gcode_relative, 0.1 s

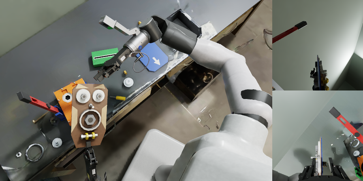R 434 -154 297, 22 98 1, 62 -14 -77, 29. L 367 50 208, 47 -72 51, -62 13 77, 4. Camera 193 22 965, 16 -28 -95, -87 -49 0

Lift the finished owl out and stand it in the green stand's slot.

T1 G91 G1 X2.6 Y8.9 Z-1.1 A0.0 B0.0 C0.0 S26.4
T2 G91 G1 X0.0 Y0.0 Z0.0 A0.0 B0.0 C0.0 S0.0
